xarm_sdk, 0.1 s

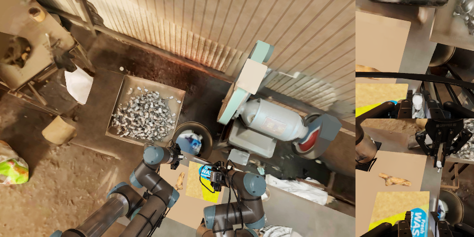R 311 -33 197, -8 38 -92, 97 23 1, 34. L 334 134 113, 15 -36 -92, 96 29 4, 18. Camera 301 143 1234, 20 7 -98, 38 -92 1
right.set_servo_cartesian([311.3, -33.1, 197.3, 179.2, -22.9, 103.7])
right.set_gripper_position(329)
left.set_servo_cartesian([333.9, 133.8, 113.0, 177.6, 22.8, 105.9])
left.set_gripper_position(175)

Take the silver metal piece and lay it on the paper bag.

right.set_servo_cartesian([299.8, 4.2, 156.5, 178.2, -24.1, 108.8])
right.set_gripper_position(325)
left.set_servo_cartesian([291.5, 62.8, 112.1, 180.1, 24.2, 112.0])
left.set_gripper_position(2)
